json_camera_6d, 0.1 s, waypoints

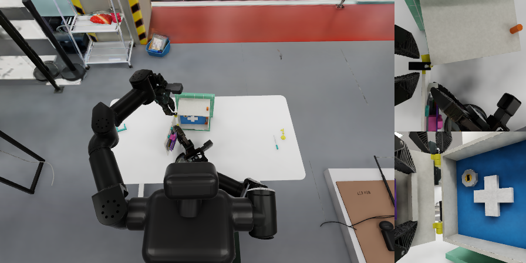R -126 -16 1312, -53 -74 41, 0 49 87, 70. L -139 -107 1258, 27 53 80, -23 84 -48, 24. Camera 1256, -1 -49 -87
{"right": {"position": [-0.126, -0.016, 1.312], "rotation": [0.848, -0.461, 0.262, -0.003, 0.490, 0.872], "gripper": 0.070}, "left": {"position": [-0.139, -0.107, 1.258], "rotation": [0.933, 0.054, -0.356, -0.233, 0.844, -0.483], "gripper": 0.024}}

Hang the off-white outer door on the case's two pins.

{"right": {"position": [-0.127, -0.016, 1.312], "rotation": [0.851, -0.464, 0.248, 0.006, 0.480, 0.877], "gripper": 0.029}, "left": {"position": [-0.142, -0.107, 1.258], "rotation": [0.934, 0.055, -0.354, -0.231, 0.847, -0.479], "gripper": 0.024}}
